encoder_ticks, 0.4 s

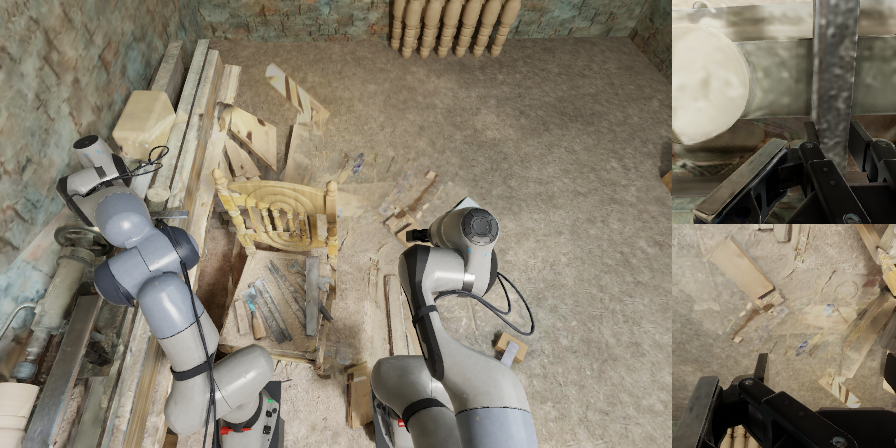R joints -2 -62 -8 -158 -5 125 -5, 350 -298 505, 48 -1 -88, 2 100 0, 88. L joints 32 41 3 -70 -2 111 -55, 619 654 293, 0 0 -100, -100 1 0, 29. Camera -175 -18 1357, 56 -2 -83, -4 -100 0
2024,1338,1955,247,1994,3473,1991,88,2411,2515,2079,1252,2029,3316,1427,29

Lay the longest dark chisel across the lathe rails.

2024,1338,1955,247,1994,3473,1991,88,2412,2522,2078,1265,2029,3306,1429,4
